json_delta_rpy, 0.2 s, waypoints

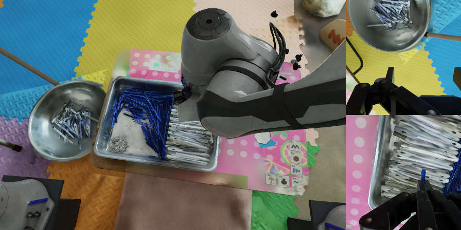R 319 -27 373, 2 2 -100, -14 99 1, 4. L 427 597 504, 11 -8 -99, 46 89 -2, 89. Camera 51 -8 984, 36 7 -93, 8 -100 -5

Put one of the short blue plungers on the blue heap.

{"right": {"position": {"x": -27.6, "y": 76.3, "z": -4.2}, "rotation": {"roll": -1.1, "pitch": 1.3, "yaw": -0.4}, "grip": 0.00}, "left": {"position": {"x": 30.6, "y": -47.0, "z": -43.3}, "rotation": {"roll": 3.8, "pitch": 5.4, "yaw": -5.7}}}
